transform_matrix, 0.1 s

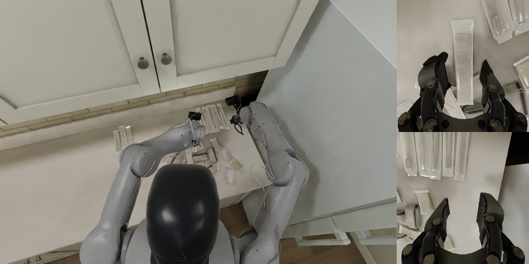R 630 -234 132, 38 17 -91, 41 -91 0, 44. L 572 -19 40, 40 -1 -92, -7 -100 -2, 46. Camera 22 -35 1120, 47 0 -88, 5 -100 2
right matrix: 0.827 0.411 0.384 0.630 0.373 -0.912 0.171 -0.234 0.421 0.002 -0.907 0.132; gripper: 0.044
left matrix: 0.912 -0.074 0.403 0.572 -0.076 -0.997 -0.011 -0.019 0.403 -0.020 -0.915 0.040; gripper: 0.046

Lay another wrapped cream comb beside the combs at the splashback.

right matrix: 0.828 0.409 0.384 0.630 0.372 -0.912 0.171 -0.234 0.420 0.001 -0.908 0.132
left matrix: 0.913 -0.077 0.401 0.574 -0.078 -0.997 -0.015 -0.019 0.401 -0.017 -0.916 0.035; gripper: 0.047
